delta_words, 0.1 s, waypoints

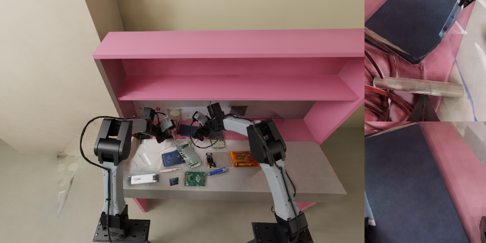R 69 787 621, -58 74 33, 50 0 87, 97. L -87 787 580, 64 73 25, 39 -3 -92, 0. Camera 801, -2 75 66, 100 2 0

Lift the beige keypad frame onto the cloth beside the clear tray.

R left 1 down 2 away 18 tipaway 1 ccw 1 tipleft 1 open 1 L right 16 away 8 cw 1 open 1
